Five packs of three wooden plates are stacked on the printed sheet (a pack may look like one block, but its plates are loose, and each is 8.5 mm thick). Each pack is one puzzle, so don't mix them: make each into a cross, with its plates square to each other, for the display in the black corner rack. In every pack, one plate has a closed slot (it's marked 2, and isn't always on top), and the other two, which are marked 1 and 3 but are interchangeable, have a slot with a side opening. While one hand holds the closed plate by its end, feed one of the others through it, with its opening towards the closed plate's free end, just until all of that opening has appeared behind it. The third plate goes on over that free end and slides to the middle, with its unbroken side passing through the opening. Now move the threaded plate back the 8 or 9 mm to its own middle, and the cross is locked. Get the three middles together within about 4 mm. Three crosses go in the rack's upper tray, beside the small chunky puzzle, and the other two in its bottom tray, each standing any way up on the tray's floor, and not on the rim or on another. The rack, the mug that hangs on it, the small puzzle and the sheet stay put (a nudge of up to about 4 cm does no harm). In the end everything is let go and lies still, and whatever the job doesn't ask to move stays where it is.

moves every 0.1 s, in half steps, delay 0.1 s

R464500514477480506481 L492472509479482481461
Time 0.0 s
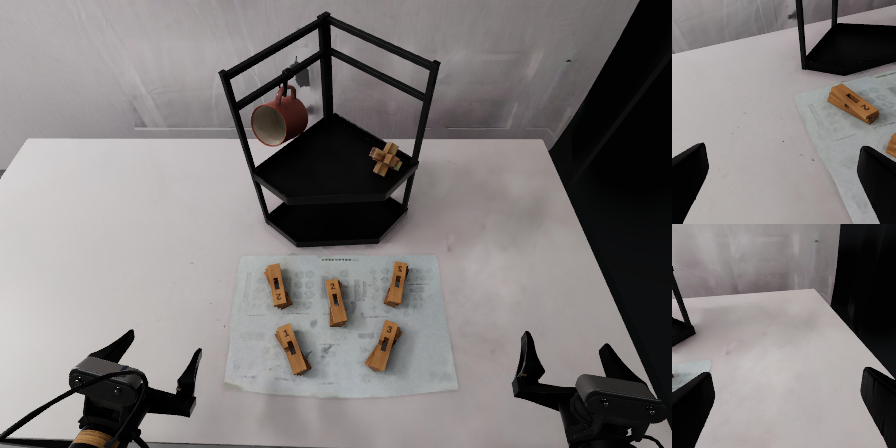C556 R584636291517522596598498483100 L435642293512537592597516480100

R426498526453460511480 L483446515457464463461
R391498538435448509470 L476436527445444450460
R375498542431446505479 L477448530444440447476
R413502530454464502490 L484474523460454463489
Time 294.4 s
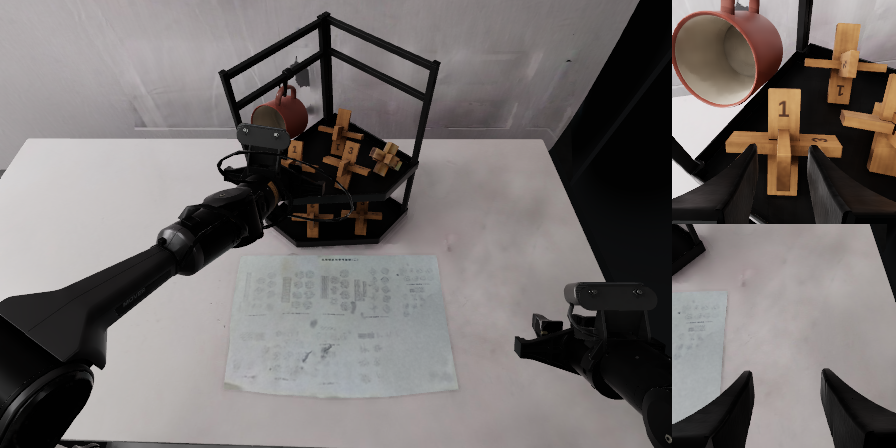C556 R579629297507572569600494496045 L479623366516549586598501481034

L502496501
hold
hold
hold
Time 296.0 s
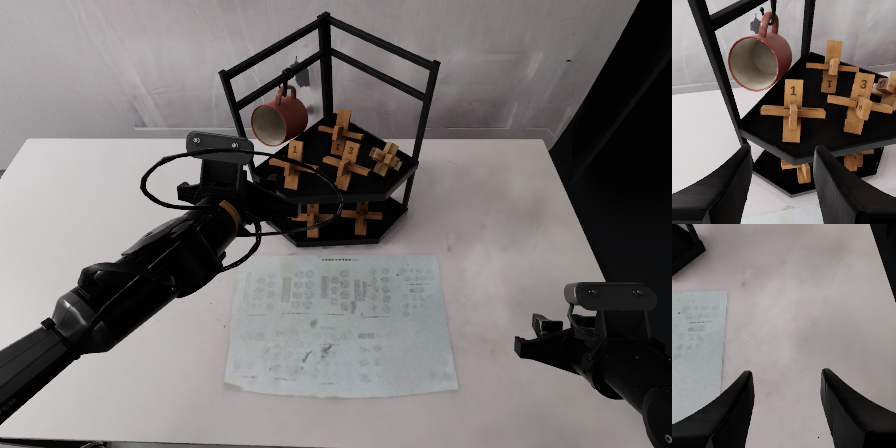C556 R579629297507572569600494496045 L472605343514547587599502483040

L502510494
L502508494
L502502497
hold
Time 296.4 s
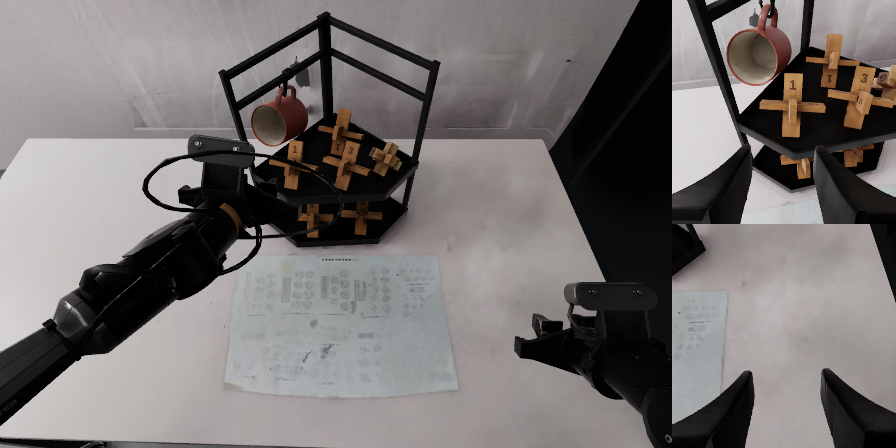C556 R579629297507572569600494496045 L472607343514549586598502483040

hold
hold
hold
hold
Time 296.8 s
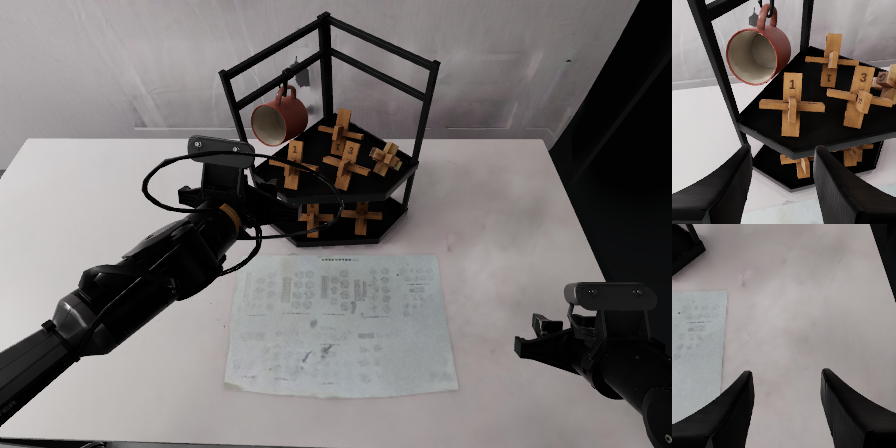C556 R579629297507572569600494496045 L472607343514549586598502483040

hold
hold
hold
hold
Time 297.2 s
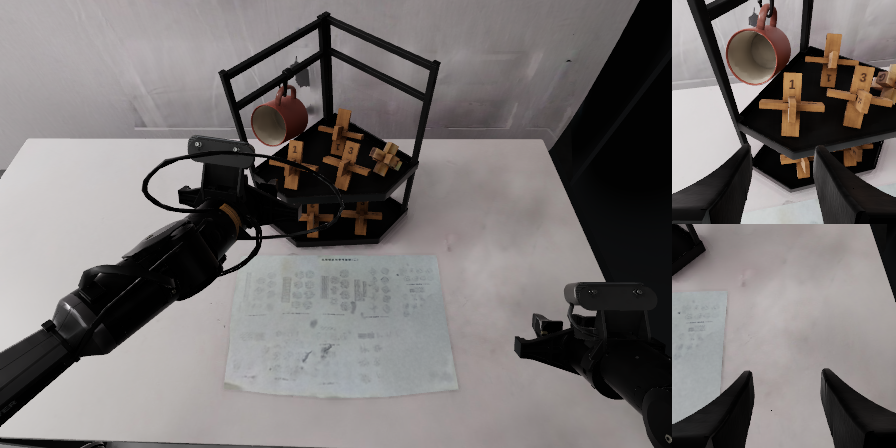C556 R579629297507572569600494496045 L472607343514549586598502483040

hold
hold
hold
hold
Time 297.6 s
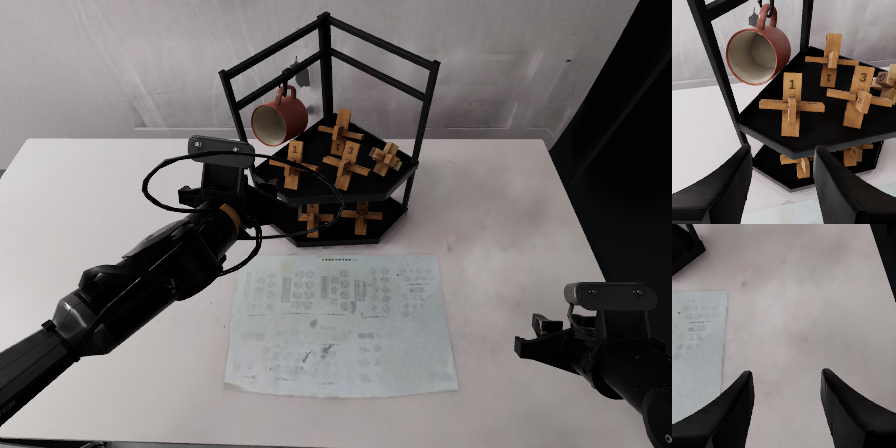C556 R579629297507572569600494496045 L472607343514549586598502483040

done
